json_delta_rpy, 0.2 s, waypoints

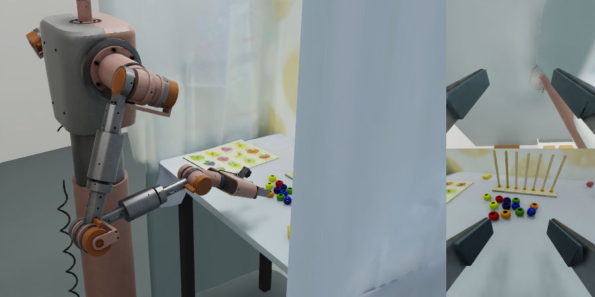R 380 -334 74, 89 9 -44, 11 -99 2, 70. L 446 414 90, -3 0 -100, 3 -100 0, 78. Camera -524 -1581 860, 49 78 -39, 85 -53 0

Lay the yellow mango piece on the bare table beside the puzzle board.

{"right": {"position": {"x": 16.5, "y": 63.4, "z": 3.0}, "rotation": {"roll": -1.0, "pitch": 3.0, "yaw": 7.4}, "grip": 0.80}, "left": {"position": {"x": -0.1, "y": 0.3, "z": 0.0}}}
